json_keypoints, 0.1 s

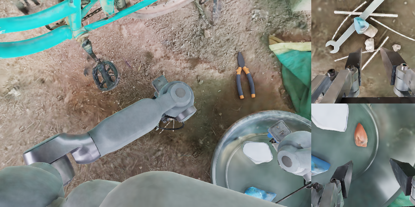R 306 -330 173, 14 -32 -94, 74 -60 31, 54. L 348 70 36, 4 3 -100, 78 -63 1, 26. Camera 100 46 1192, 23 7 -97, 29 -96 0
{"right": {"points": [289.4, -291.7, 285.3, 278.8, -307.4, 161.1, 333.8, -351.7, 184.2]}, "left": {"points": [342.6, 66.0, 155.8, 365.5, 55.1, 36.3, 329.9, 84.0, 35.6]}}

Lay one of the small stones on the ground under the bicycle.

{"right": {"points": [289.5, -291.7, 285.3, 278.7, -307.4, 161.1, 333.9, -351.7, 184.2]}, "left": {"points": [341.7, 67.4, 137.0, 363.3, 57.4, 17.3, 328.5, 85.8, 17.1]}}
